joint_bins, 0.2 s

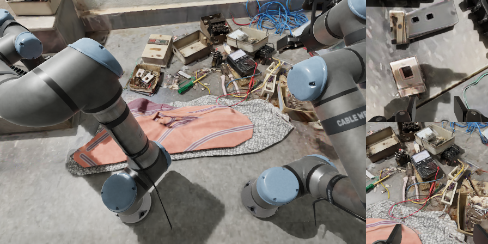R joints -72 -52 -111 -76 80 16, 374 -325 441, 52 -1 -85, -2 -100 0, 87. L joints -41 -107 -90 -74 90 -15, 495 620 203, 0 0 -100, 89 -45 0, 52. Camera -162 40 942, 50 0 -87, -4 -100 -2

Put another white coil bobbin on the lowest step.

128 128 128 128 128 128 255 110 129 119 135 128 156 152
